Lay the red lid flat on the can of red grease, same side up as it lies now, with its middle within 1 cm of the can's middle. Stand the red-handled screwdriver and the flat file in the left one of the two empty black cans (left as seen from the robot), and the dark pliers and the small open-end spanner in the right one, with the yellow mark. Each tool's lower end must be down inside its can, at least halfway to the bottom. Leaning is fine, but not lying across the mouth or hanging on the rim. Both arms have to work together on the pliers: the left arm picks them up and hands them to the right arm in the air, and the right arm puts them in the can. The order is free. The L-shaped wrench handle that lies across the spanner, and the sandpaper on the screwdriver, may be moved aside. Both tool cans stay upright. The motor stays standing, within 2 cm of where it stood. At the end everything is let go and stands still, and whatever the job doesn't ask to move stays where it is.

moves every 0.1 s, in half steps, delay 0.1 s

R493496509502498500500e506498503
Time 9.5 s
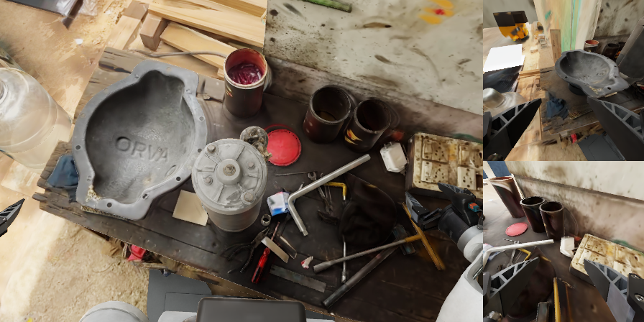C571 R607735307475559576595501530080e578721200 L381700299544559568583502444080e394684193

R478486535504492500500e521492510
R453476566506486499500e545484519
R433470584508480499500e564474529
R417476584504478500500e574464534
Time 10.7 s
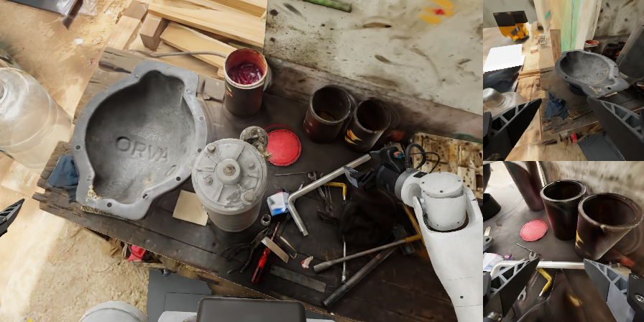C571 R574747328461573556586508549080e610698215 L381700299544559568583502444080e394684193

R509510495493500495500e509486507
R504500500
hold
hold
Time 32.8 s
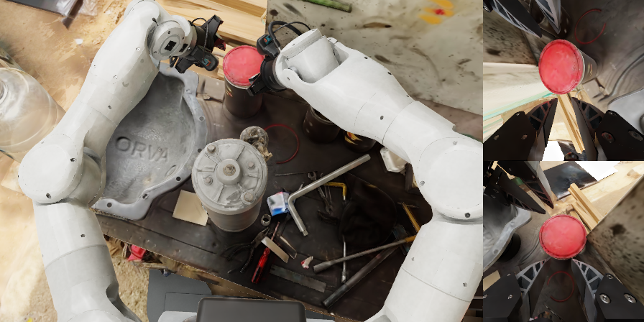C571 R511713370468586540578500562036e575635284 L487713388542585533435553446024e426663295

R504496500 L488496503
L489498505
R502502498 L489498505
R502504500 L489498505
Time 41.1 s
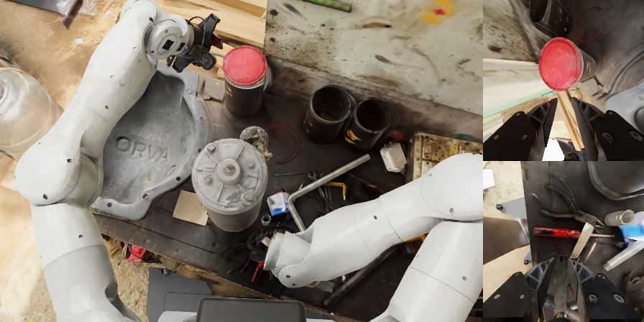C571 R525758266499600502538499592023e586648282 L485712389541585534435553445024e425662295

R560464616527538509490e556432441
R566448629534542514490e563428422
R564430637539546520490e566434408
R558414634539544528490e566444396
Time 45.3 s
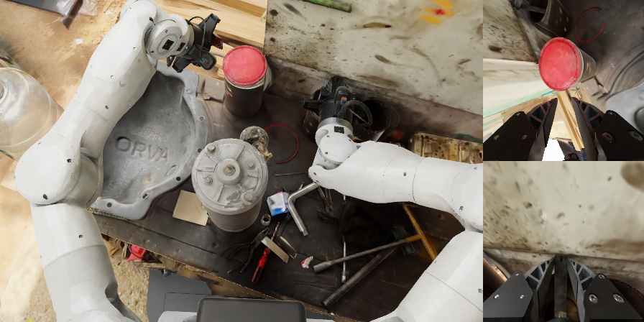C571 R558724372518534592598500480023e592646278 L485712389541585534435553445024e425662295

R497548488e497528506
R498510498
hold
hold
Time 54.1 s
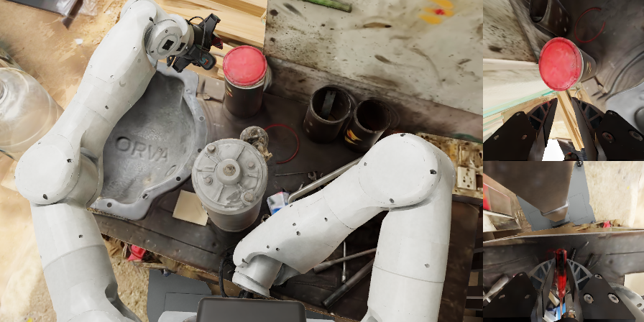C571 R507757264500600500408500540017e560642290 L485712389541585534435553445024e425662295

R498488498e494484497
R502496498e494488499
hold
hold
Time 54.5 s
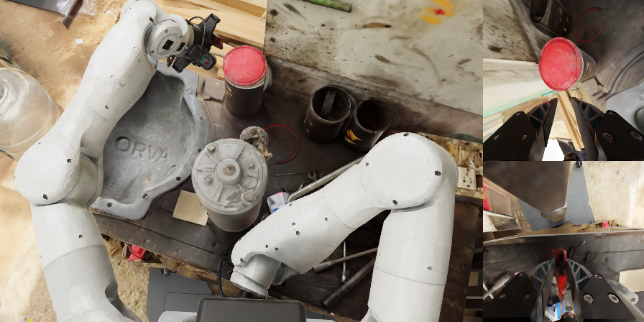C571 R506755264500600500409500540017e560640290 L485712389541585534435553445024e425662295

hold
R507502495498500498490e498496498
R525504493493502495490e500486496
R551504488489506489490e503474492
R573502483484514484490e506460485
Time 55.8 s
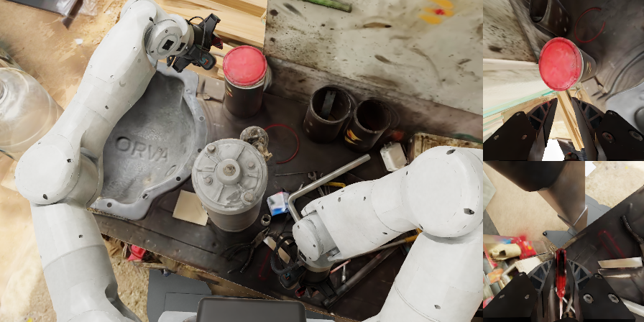C571 R536747253493591460453532582017e564613274 L485712389541585534435553445024e425662295

R482436603519586528490e515434420
R485424629530586533490e514440416
R499412649540582536490e514448414
R518398657546578535490e512456416
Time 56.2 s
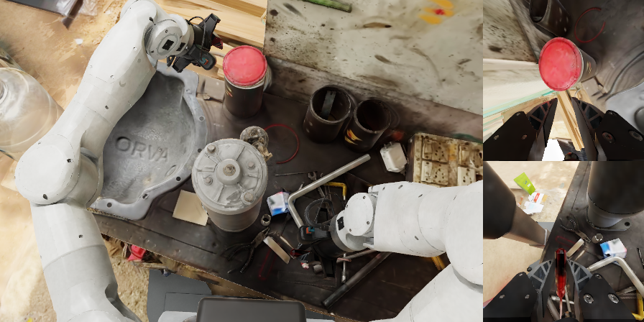C571 R533733274453588491507514599017e567600259 L485712389541585534435553445024e425662295

R540386652548572533490e511464420
R554382637548562529490e509472426
R564388613543554525490e509480437
R562402585537544520490e508486449
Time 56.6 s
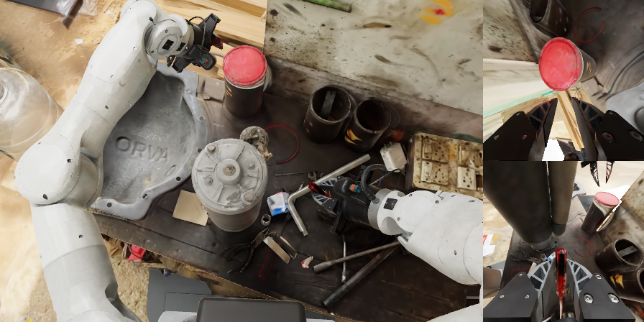C571 R541710305444569546555490583017e569594244 L485712389541585534435553445024e425662295

R551424556528530515490e506490461
R530454529517516508490e503496477
R511482511506506503490e501498490
R502496502
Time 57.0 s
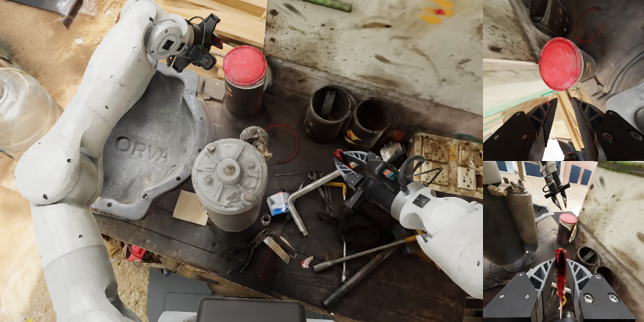C571 R550697315449554567571483568017e570592237 L485712389541585534435553445024e425662295

hold
hold
hold
R496502504e500500502
R494504517504502500490e503504512
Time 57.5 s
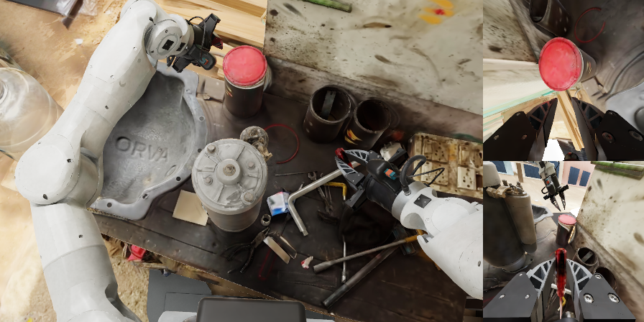C571 R550697315449554567571483568017e570592237 L485712389541585534435553445024e425662295

R492504537508504499490e511510525
R484506552508506501490e517516538
R480506567511508505490e522524548
R475508575515512508490e529532557
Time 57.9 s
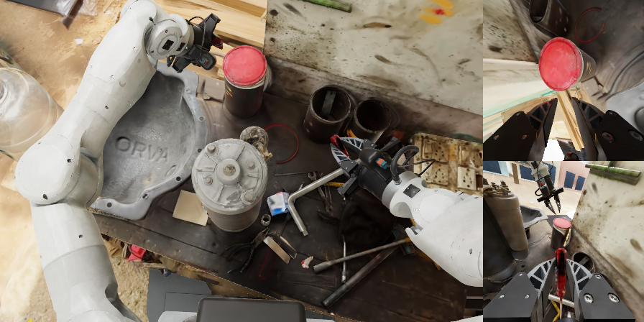C571 R548697324452549573574478563017e572595243 L485712389541585534435553445024e425662295

R474506584517516510490e532540563
R472504584516518514490e533544561
R478498583516524516490e533550561
R485496580514528520490e535554556
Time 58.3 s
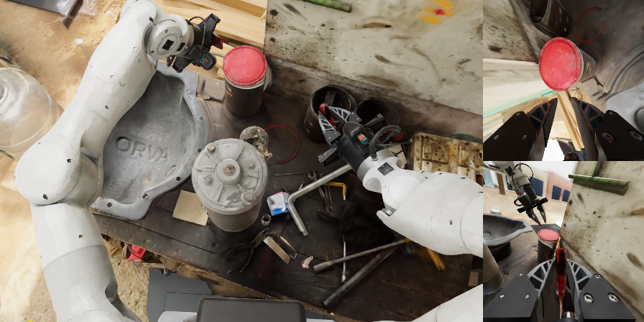C571 R543696343459534585584476550017e578602254 L485712389541585534435553445024e425662295

R495498575515532522490e535560554
R510498567513536523490e532562549
R518502554509534523490e529558541
R528502547507534523490e526554533
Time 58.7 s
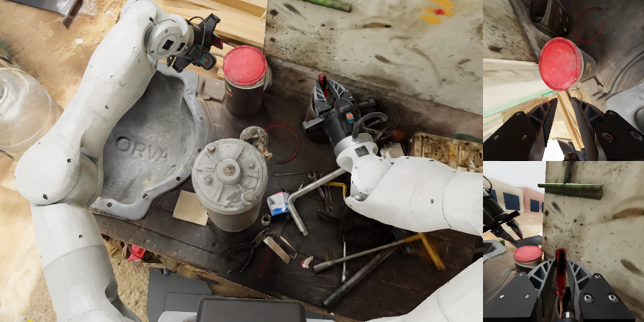C571 R543693358478519596596485525017e584613264 L485712389541585534435553445024e425662295

R532506536504534520490e523550527
R533508526502528516490e520542520
R526510517501520512490e516532512
R519506510501514508490e509520509
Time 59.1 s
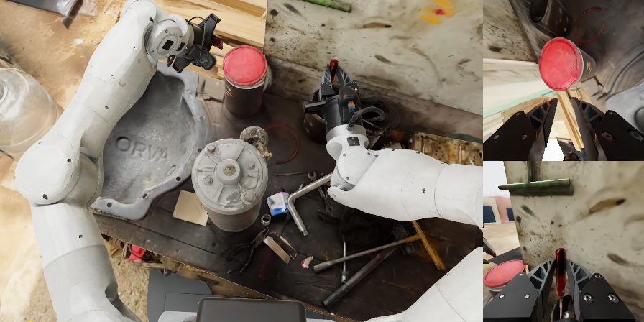C571 R549693365497513599600498503017e588622269 L485712389541585534435553445024e425662295

R504504504e502508504
hold
hold
hold
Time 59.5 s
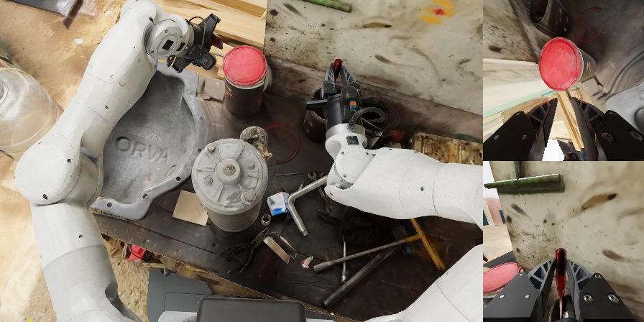C571 R551693366501513599600500499017e589625270 L485712389541585534435553445024e425662295

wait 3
R500514504e499508508
R501556512494500499490e495532525
R500608518488500499490e491562543
R498646516484498500490e486588554
R497662506482498500490e486598550
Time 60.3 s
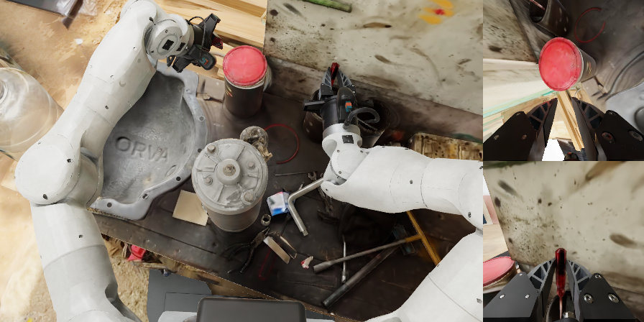C571 R551706370501517599600500498017e588632275 L485712389541585534435553445024e425662295

R498646496484500500490e486592538
R495602491490498499490e491564523
R495550491e495530511
R496514496
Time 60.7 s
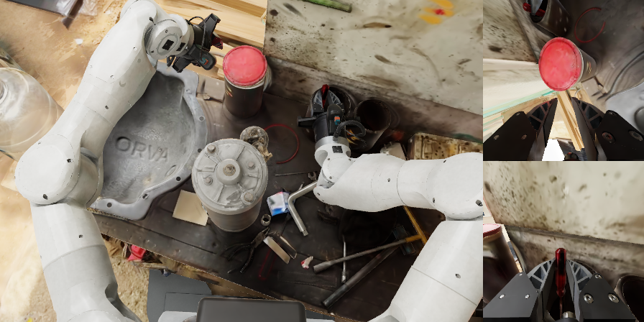C571 R551729370501525597600500499017e586646282 L485712389541585534435553445024e425662295

hold
hold
hold
R498500500500500500514
R498500500500500500511
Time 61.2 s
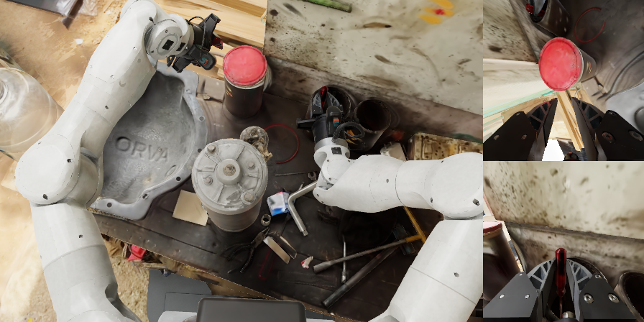C571 R551730369501525597600500499018e586647282 L485712389541585534435553445024e425662295

R500500500500500500508
hold
hold
hold
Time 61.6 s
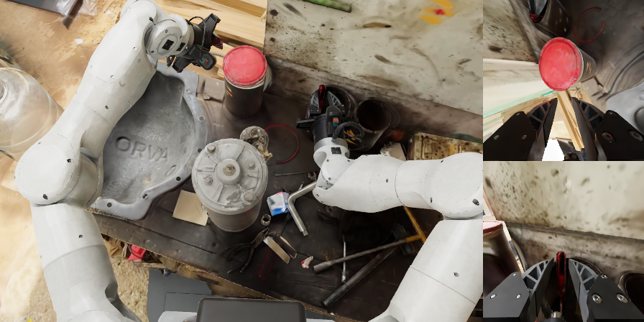C571 R551730369501525597600500499027e585647282 L485712389541585534435553445024e425662295

R499492490
R498484482
R500478480
R502476480e532496478
R502476480e537502475
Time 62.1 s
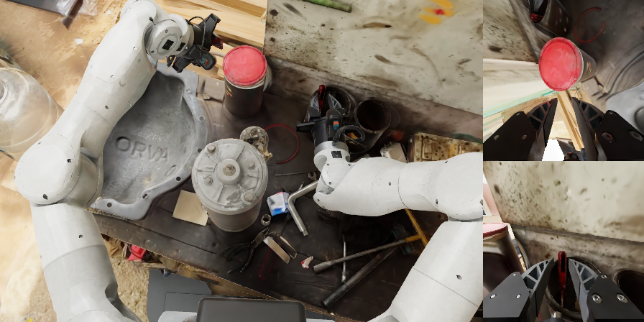C571 R550727366500525597600500500027e587645281 L485712389541585534435553445024e425662295

R507482477
R501482478
R501486488
R502494498e513504490
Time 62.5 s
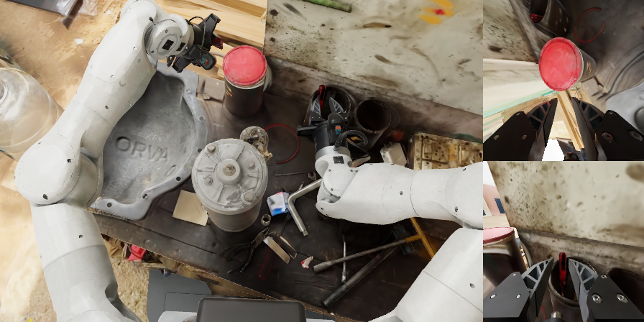C571 R550724362501525597600500499027e591644278 L485712389541585534435553445024e425662295

Re511508493
R504502498
hold
hold
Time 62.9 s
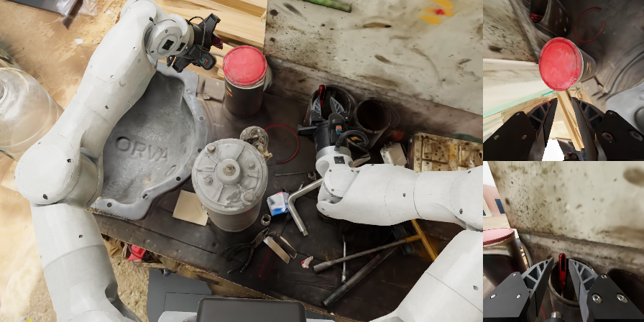C571 R550723362501525597600500499027e593644276 L485712389541585534435553445024e425662295

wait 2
R509510477493492493500e518492484
R525534419480476484500e556478445
R527552366470466483500e580474412
R514538380473474493500e567482418
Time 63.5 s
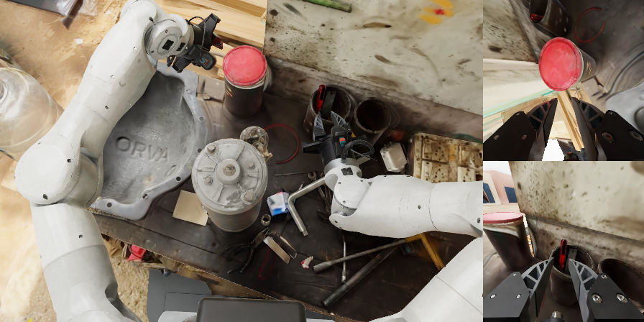C571 R552730350490536593599492513027e598642271 L485712389541585534435553445024e425662295

R506506447490492501500e533492456
R503492494
hold
hold
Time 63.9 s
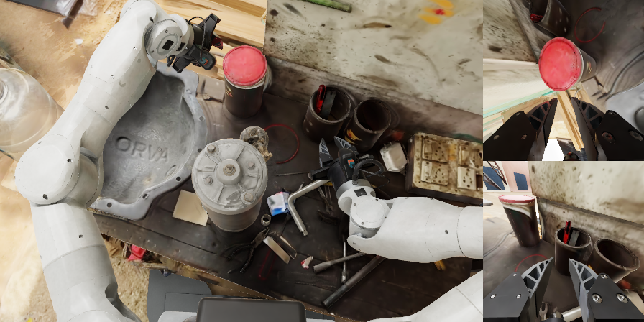C571 R553733339485544589597492521027e606641262 L485712389541585534435553445024e425662295

hold
R506534465492496499500e514510486
R520606377470488500500e539536457
R523656298452484502500e554554431
R511620321460490505500e545546436
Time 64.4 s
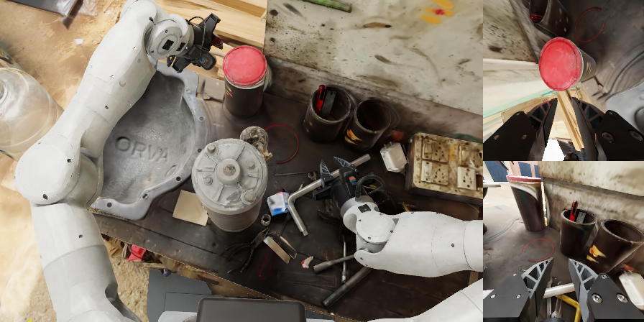C571 R555746322478555581595494530027e609644258 L485712389541585534435553445024e425662295

R502552415480498504500e520524467
R500512480
hold
hold
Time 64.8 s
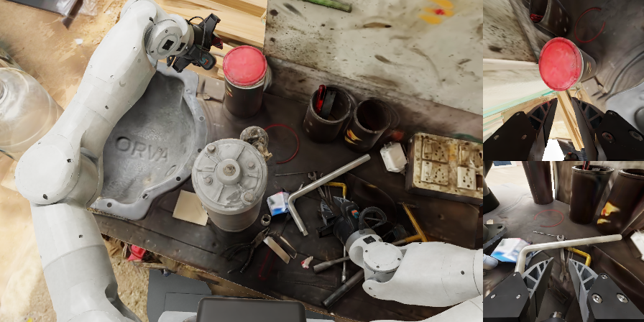C571 R555757306475564572595500532027e614650251 L485712389541585534435553445024e425662295

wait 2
R500512504500496500500
R501522510500494500500
R503528512500492500500
R501528510500492500500
R503528510500492500500
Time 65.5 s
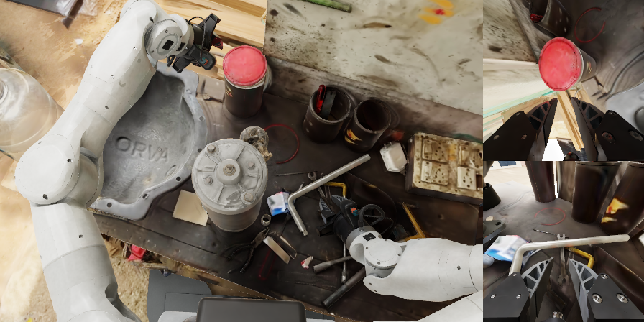C571 R555761308472564571593500537027e613651254 L485712389541585534435553445024e425662295

R501528506
R502528502
R500524498
R502518496
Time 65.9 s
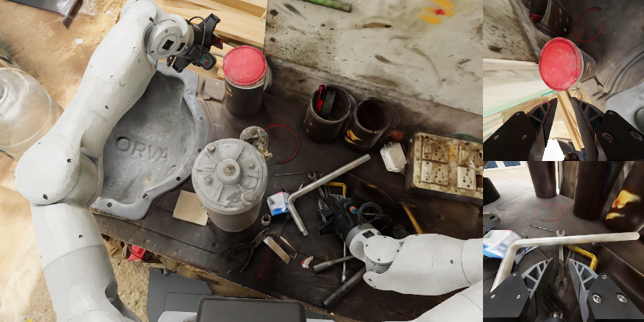C571 R555766309469564571592500539027e612654257 L485712389541585534435553445024e425662295

R502512500
R500510500
R500506502500500498474
R500502500500500498474
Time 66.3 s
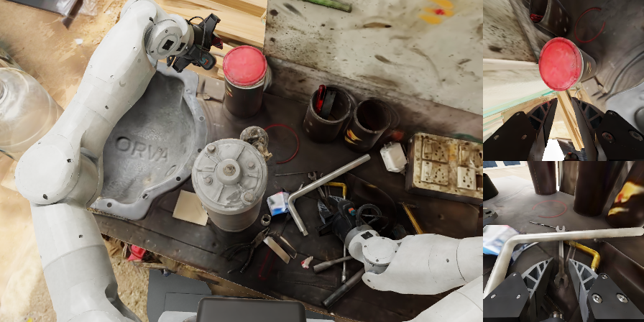C571 R555768309470564570592500539020e611656258 L485712389541585534435553445024e425662295

R500500500500500500488
R500500500500500500490
R500500500500500500490
R500500500500500500490
R502492498487500493490
R502486498472500487490
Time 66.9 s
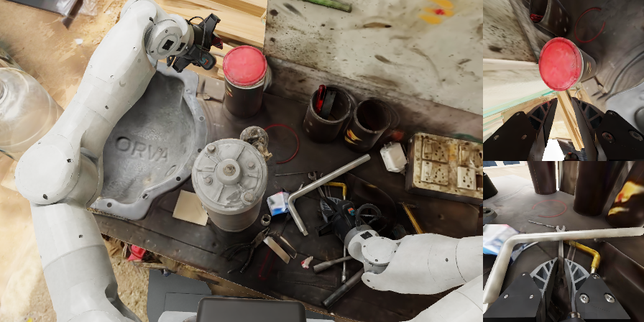C571 R555768309471566569592500539012e611655258 L485712389541585534435553445024e425662295

R502476500468498486490
R501470506470498487490
R502472500481498490490
R503474494489498493490
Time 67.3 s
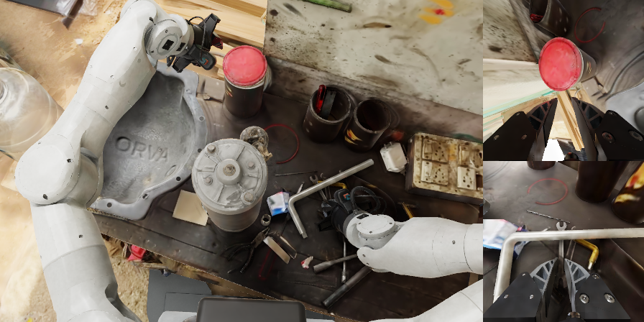C571 R556766306478583551592501539012e610645258 L485712389541585534435553445024e425662295

R501484492494500497490
R501488490
R504492481
R506494479
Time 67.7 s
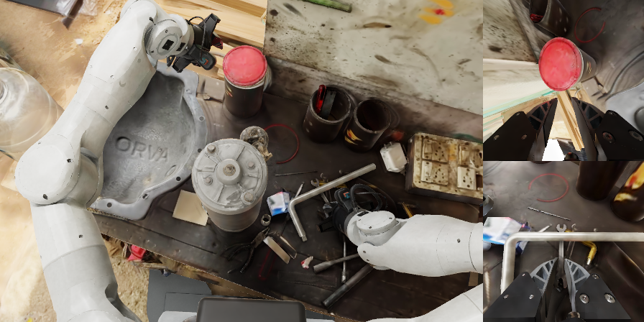C571 R557763303480586547592500539012e609642257 L485712389541585534435553445024e425662295

R506496479498500498490
R505498477496500496490
R504498479494500497490
R505500477492500497490
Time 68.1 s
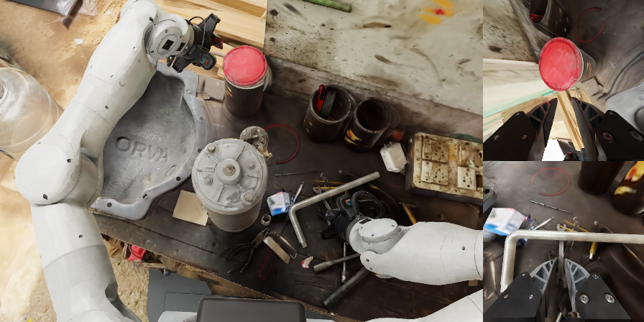C571 R558763298481587545592500539012e610640255 L485712389541585534435553445024e425662295

R507502475492500497490
R505502475492500497490
R505498475494500497490
R505494477496500496490
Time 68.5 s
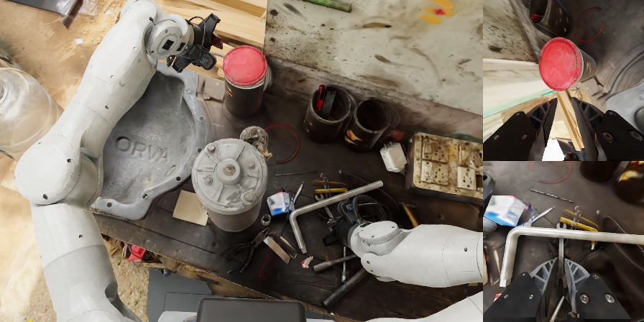C571 R559763293483590539592500539012e610639254 L485712389541585534435553445024e425662295

R506494479
R507492477496500498490
R507492475494500499490
R506490483496500498490
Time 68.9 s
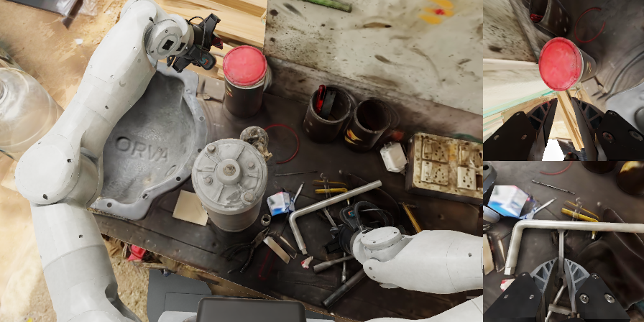C571 R561763288484592536592500539012e610636252 L485712389541585534435553445024e425662295

R503482492494500497490
R501474494491498495490
R500474502496498496490
R501472506494500497490
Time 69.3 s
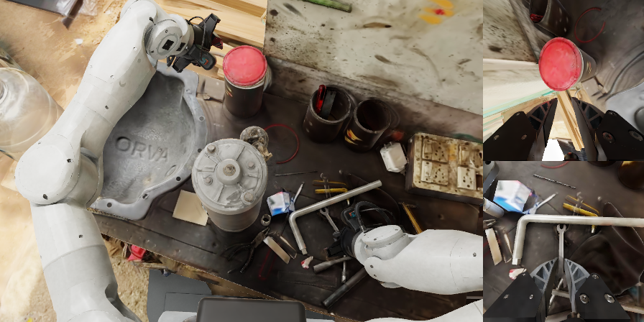C571 R561759285486594530592501539012e609632251 L485712389541585534435553445024e425662295

R500470504491500495490
R499470510495498495490
R499472508494498497490
R499470508494498497490
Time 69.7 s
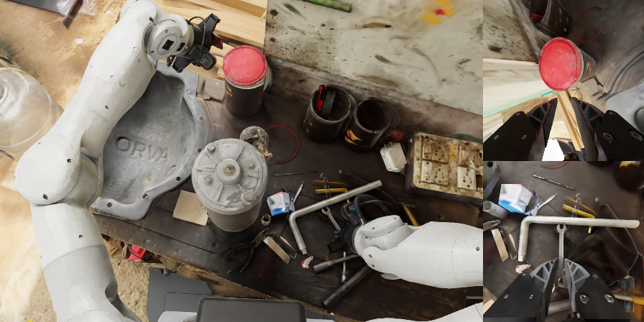C571 R561754284489597524592501539012e607627250 L485712389541585534435553445024e425662295

R499472512496498496490
R499484508
R501494506
R502498504
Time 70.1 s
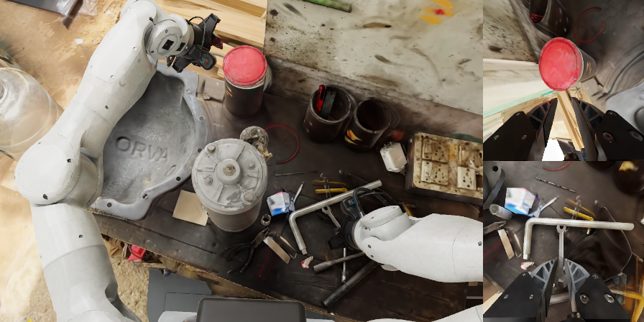C571 R561750285490597520592501540012e605623249 L485712389541585534435553445024e425662295

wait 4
R502494514504498500490e500498496
R506476550510488501490e504494483
R515450591518474502490e508488467
R532424621526468499490e511486452
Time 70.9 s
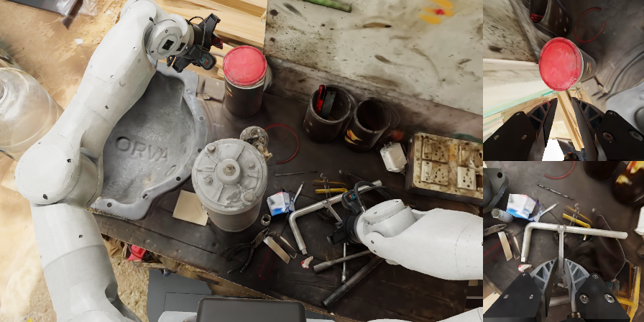C571 R562747291488597523588499547012e605622247 L485712389541585534435553445024e425662295

R553406625525470493490e514488444
R572398612523474487490e514492444
R577398594520482486490e512496446
R572414566514490486490e511500456
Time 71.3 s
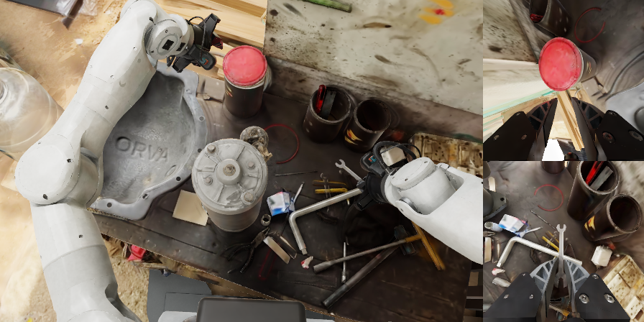C571 R574730313488593534575486565012e608620238 L485712389541585534435553445024e425662295

R547442539509496491490e507502473
R518474518e503500488
R502494504
hold
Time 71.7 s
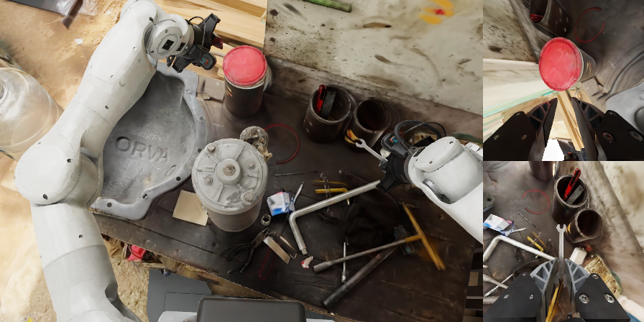C571 R582720320492592538572478566012e609620233 L485712389541585534435553445024e425662295

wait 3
R500498504502498500490e498498502
R508494517503492494490e493494509
R516486532505484487490e486486520
R519482546506476481490e477480531
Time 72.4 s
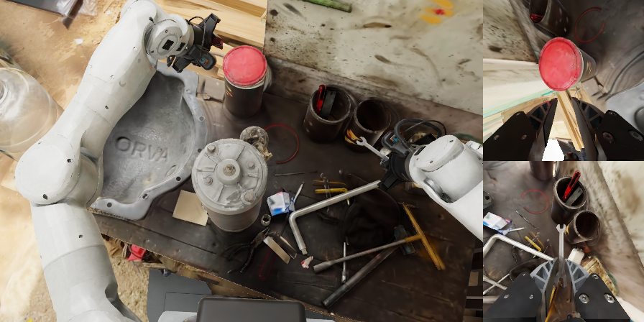C571 R583719322493591540568475569012e608619234 L485712389541585534435553445024e425662295

R524480554505468475490e470476540
R521478558500460470490e463474549
R517480560498454464490e458476557
R509484559494448462490e453480564
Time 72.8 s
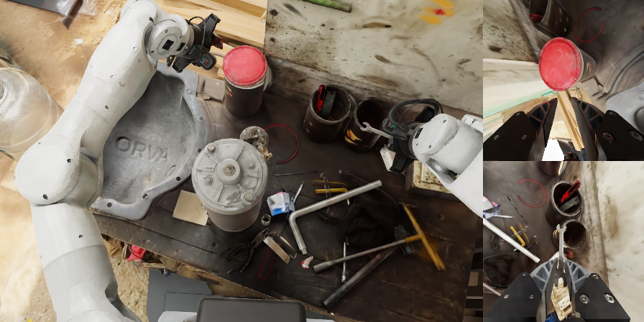C571 R587714334499591542542462583012e602614242 L485712389541585534435553445024e425662295

R505490556489446459490e450486568
R501492556484444453490e444492571
R496496551480446452490e442498573
R494498549481448454490e442504569
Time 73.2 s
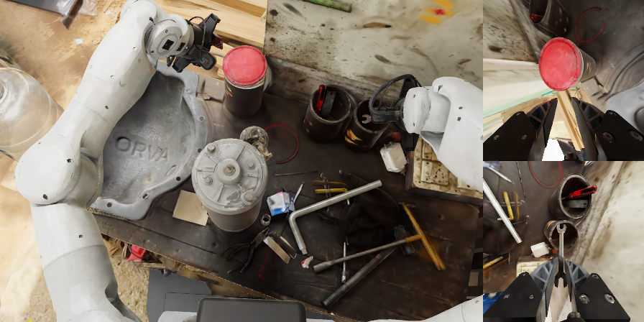C571 R588710345512593536493465593012e592612255 L485712389541585534435553445024e425662295

R491500545479452454490e445510565
R491498541481460456490e448514558
R488498538483466462490e454516552
R488498532486472467490e460516541
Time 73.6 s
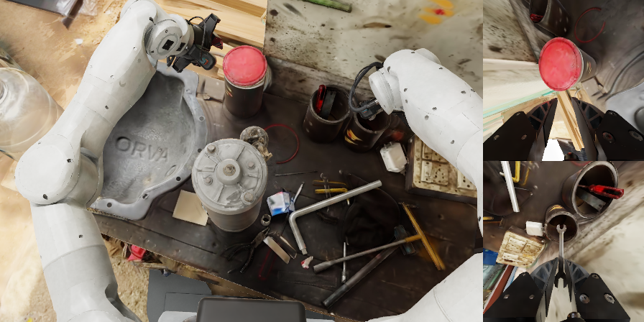C571 R588708354532590530455487588012e582613266 L485712389541585534435553445024e425662295

R487498526489480475490e469514532
R489502513492488487490e480510520
R495504507498496496490e491504509
hold
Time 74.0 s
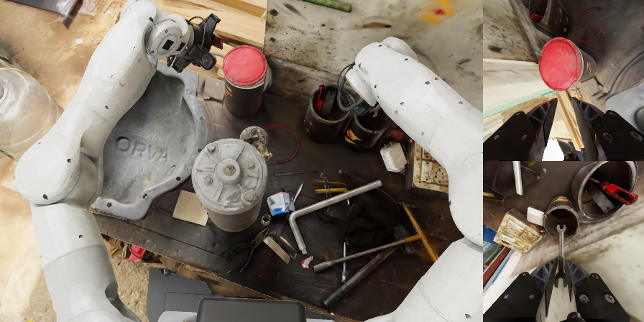C571 R586708358541586529443500582012e576616272 L485712389541585534435553445024e425662295

hold
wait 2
R500520502500500498490e499510508
R503568508504502496490e497534529
R503622508505500491490e497564547
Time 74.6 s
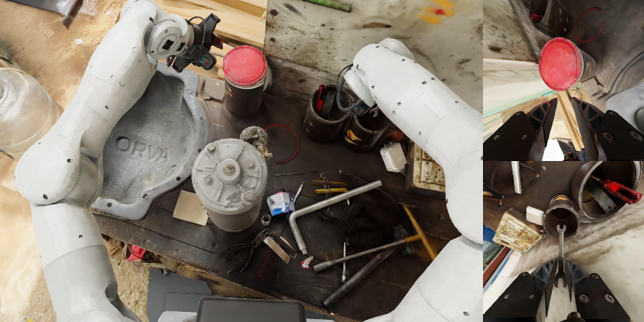C571 R587711359543585530444499583012e576618274 L485712389541585534435553445024e425662295

R502656496503498490490e496584555
R498650486501498492490e497586547
R496606482e498562530
R495550491e497528512
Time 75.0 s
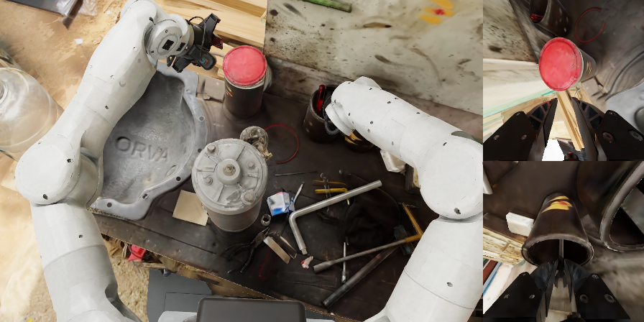C571 R588736359548581533444500583011e576631282 L485712389541585534435553445024e425662295

R498512500
hold
hold
hold
